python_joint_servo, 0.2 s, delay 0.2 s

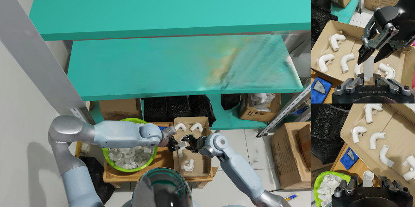R joints -44 47 5 120 142 2 77, 424 -120 191, 34 38 -86, -70 -51 -50, 44. L joints -33 -64 87 -104 -92 34 -10, 415 -91 178, 15 -46 -87, -95 -31 0, 20. Camera -42 3 1428, 50 2 -87, 1 -100 -2
right.servo_j([-0.768, 0.821, 0.080, 2.092, 2.475, 0.027, 1.348])
right.gripper.move(0.044)
left.servo_j([-0.580, -1.117, 1.515, -1.821, -1.605, 0.598, -0.166])
left.gripper.move(0.020)

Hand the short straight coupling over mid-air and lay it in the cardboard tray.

right.servo_j([-0.745, 0.797, 0.039, 2.083, 2.489, 0.040, 1.318])
right.gripper.move(0.000)
left.servo_j([-0.581, -1.116, 1.516, -1.821, -1.604, 0.597, -0.166])
left.gripper.move(0.000)
